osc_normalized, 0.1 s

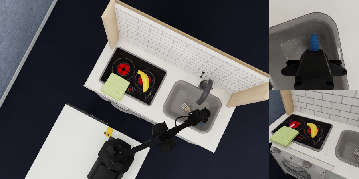R 349 -243 -10, 0 1 -100, -97 25 0, 22. Camera 147 0 1445, 11 6 -99, 50 -86 1

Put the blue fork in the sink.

[0.001, 0.002, -0.026, 0.000, 0.000, 0.000, 0.83]
